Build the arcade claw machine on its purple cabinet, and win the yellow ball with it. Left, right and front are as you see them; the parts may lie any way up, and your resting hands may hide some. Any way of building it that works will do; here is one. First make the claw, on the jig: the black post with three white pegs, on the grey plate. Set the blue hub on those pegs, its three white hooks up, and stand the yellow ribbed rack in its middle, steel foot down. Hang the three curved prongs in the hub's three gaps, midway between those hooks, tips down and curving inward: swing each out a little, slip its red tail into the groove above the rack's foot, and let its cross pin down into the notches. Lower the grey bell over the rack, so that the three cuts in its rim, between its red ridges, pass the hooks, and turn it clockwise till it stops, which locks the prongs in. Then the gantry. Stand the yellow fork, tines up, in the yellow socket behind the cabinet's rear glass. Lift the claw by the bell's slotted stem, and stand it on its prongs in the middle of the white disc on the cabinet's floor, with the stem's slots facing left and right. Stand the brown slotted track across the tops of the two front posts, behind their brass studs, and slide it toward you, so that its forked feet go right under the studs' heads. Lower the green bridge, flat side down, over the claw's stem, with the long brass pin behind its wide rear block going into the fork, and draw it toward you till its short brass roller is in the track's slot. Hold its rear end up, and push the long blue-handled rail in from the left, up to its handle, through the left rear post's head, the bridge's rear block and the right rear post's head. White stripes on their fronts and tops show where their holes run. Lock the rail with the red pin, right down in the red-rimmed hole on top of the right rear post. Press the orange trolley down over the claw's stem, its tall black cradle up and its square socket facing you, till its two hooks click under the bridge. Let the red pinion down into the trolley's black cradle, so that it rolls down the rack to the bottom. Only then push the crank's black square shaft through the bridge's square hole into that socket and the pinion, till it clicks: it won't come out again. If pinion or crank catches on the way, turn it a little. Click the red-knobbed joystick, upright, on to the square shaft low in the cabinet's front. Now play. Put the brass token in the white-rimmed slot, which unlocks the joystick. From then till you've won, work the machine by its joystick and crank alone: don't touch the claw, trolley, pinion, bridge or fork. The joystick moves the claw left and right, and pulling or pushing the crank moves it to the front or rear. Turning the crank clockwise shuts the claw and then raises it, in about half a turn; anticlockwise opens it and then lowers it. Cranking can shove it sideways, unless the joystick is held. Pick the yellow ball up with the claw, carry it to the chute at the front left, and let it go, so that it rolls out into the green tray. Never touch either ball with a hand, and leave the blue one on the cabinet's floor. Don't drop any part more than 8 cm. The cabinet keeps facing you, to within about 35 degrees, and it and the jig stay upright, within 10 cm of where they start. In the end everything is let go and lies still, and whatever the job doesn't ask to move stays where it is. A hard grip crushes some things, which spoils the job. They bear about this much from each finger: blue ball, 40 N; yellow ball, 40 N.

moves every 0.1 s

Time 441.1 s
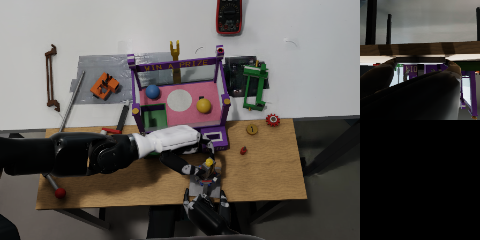C566 R508713290507550586400501508080e589688241 L508675297566556451566488574025e412625284

L500500502500511501490e499516499
L500501501500511500490
L500501501500511500490
L500501501500511500490
L500501500500511500490e505521500
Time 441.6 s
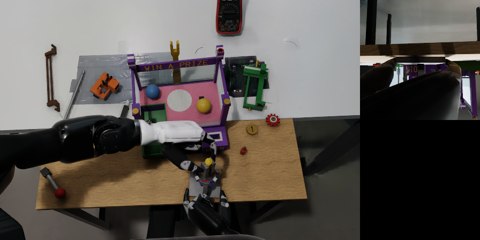C566 R508713290507550586400501508080e589688241 L508675297555557439579488560025e414630285

L500502500500511500490e504526499
L500502501499510499490
L501501500499511500490
L501501500499511500490
L501501500499511499490e518552492
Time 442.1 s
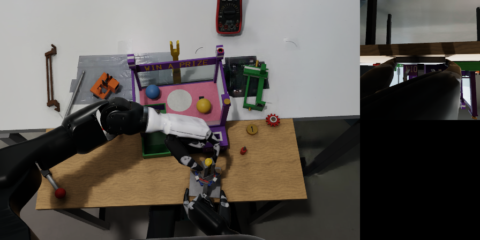C566 R508713290507550586400501508080e589688241 L508675298540558429590489542025e418645284

L501501499499506498490e512536493
L502500499498501498490
hold
hold
hold
L501501499500503500490
